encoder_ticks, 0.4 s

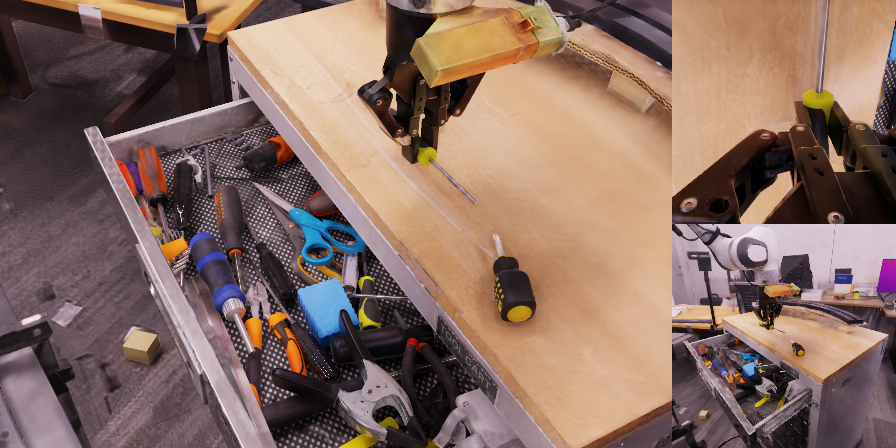R joints 12 20 -10 -114 3 134 -86, 606 24 45, 1 -2 -100, -100 6 -1, 20. Camera 189 -477 539, 39 62 -68, 85 -53 0
2182,2272,1939,745,2088,3578,1068,20

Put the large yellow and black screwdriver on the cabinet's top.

2182,2304,1951,755,2111,3593,1075,0
